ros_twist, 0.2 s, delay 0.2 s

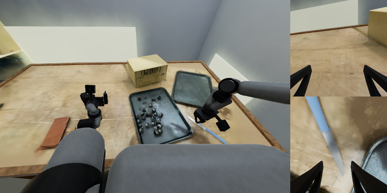R 355 -259 48, 1 -1 -100, -42 91 -1, 47. L 502 355 131, 98 15 -12, 13 -98 -15, 89. Base. Camera 64 62 550, 69 0 -72, 0 -100 0

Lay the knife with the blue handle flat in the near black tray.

right_twist: {linear: {x: -0.044, y: -0.043, z: -0.003}, angular: {x: 0.01, y: 0.00, z: 0.19}}
right_gripper: {position: 0.048}
left_twist: {linear: {x: 0.000, y: 0.000, z: 0.000}, angular: {x: 0.00, y: 0.00, z: 0.00}}
left_gripper: {position: 0.089}
cmd_vel: {linear: {x: 0.000, y: 0.000}, angular: {z: 0.00}}
